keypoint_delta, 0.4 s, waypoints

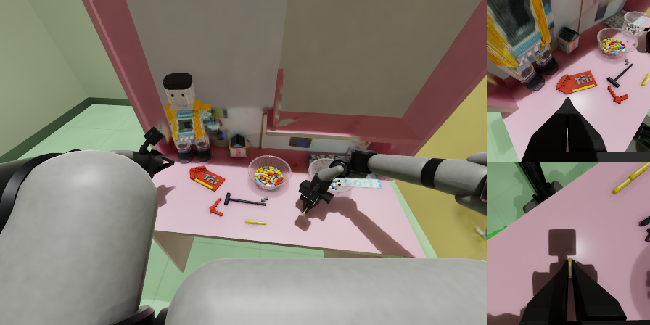R 210 581 336, -32 87 -37, -75 0 66, 5. L -251 458 450, 58 61 53, 67 1 -74, 0. Base. Camera 594, 0 71 70, 100 1 0

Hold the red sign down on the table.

R490498496499499501506499494 L495506509505496498505497498 B500500500
